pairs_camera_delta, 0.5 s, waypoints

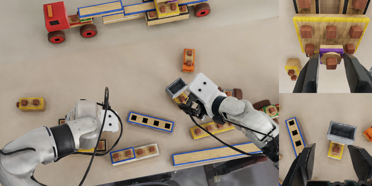R 120 13 862, -57 -16 81, 59 -77 26, 47. L -161 98 863, -25 32 91, 6 95 -32, 31. Camera 929, 0 -32 -95

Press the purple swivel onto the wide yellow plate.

R: position x=+0 y=+0 z=+0 rotation rx=+0.1 ry=-0.1 rz=+0.0 grip=+1 | L: position x=-1 y=-9 z=-1 rotation rx=+2.2 ry=-0.6 rz=+0.4 grip=-31
